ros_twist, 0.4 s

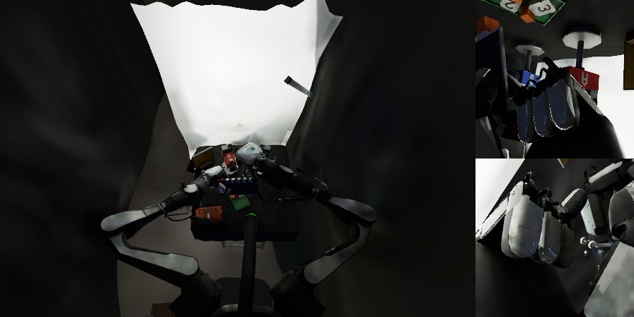R 431 16 251, -13 55 -83, -80 -55 -24, 26, tips 33 96 65, 35 46 70, 21 72 4, 37 72 -9, 51 70 -22. L 392 70 143, -15 -92 -36, 97 -8 -22, 3, tips 28 -87 78, 25 -56 79, 14 -73 20, 29 -74 7, 44 -78 -6. Camera -118 18 1182, 54 2 -84, 1 -100 -1

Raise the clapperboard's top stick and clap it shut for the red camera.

right_twist: {linear: {x: -0.011, y: 0.016, z: -0.048}, angular: {x: -0.39, y: 0.14, z: -0.25}}
right_gripper: {position: 0.033}
right_thumb: {thumb_x: 0.000, thumb_y: 0.000, thumb_z: 0.000}
right_index: {index_x: 0.000, index_y: 0.000, index_z: 0.000}
right_middle: {middle_x: 0.000, middle_y: 0.000, middle_z: 0.000}
right_ring: {ring_x: 0.000, ring_y: 0.000, ring_z: 0.000}
right_little: {little_x: 0.000, little_y: 0.000, little_z: 0.000}
left_twist: {linear: {x: 0.012, y: 0.011, z: -0.016}, angular: {x: 0.20, y: -0.09, z: 0.40}}
left_gripper: {position: 0.000}
left_thumb: {thumb_x: 0.000, thumb_y: 0.000, thumb_z: 0.000}
left_index: {index_x: 0.000, index_y: 0.000, index_z: 0.000}
left_middle: {middle_x: 0.000, middle_y: 0.000, middle_z: 0.000}
left_ring: {ring_x: 0.000, ring_y: 0.000, ring_z: 0.000}
left_little: {little_x: 0.000, little_y: 0.000, little_z: 0.000}
